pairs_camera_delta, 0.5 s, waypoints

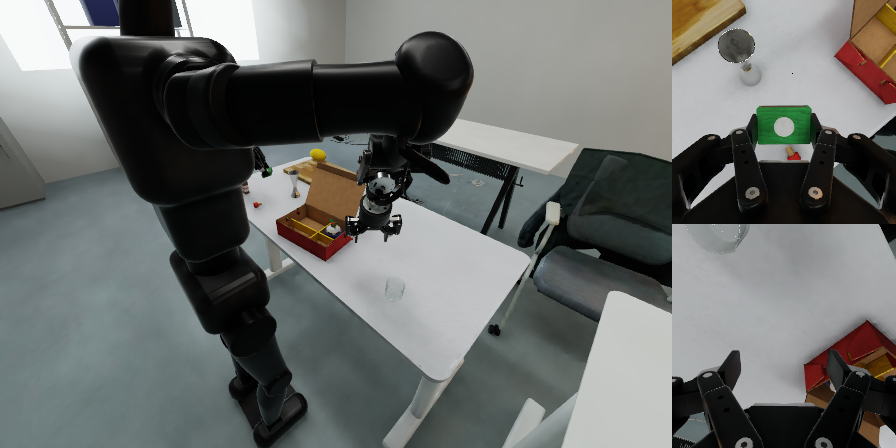R 97 43 753, 3 55 84, -100 2 2, 78. L -277 -211 1071, 48 72 50, 9 53 -84, 54. Camera 602, 1 -82 -58

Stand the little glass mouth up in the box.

R: position x=+56 y=+82 z=-73 rotation rx=-1.3 ry=+10.5 rz=+9.2 grip=+6 | L: position x=+93 y=+54 z=-80 rotation rx=-1.3 ry=-3.6 rz=+0.9 grip=-41
